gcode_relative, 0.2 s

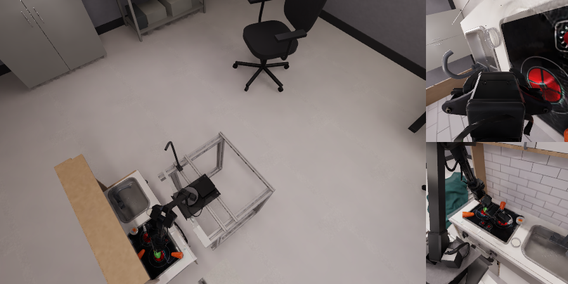R 264 -14 57, 5 -87 -49, 26 48 -84, 41. Camera 106 360 1350, -29 -40 -87, -80 59 0

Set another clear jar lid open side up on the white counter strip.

G91 G1 X5.5 Y-17.0 Z-2.9 A2.8 B-14.6 C-12.9 S0.0
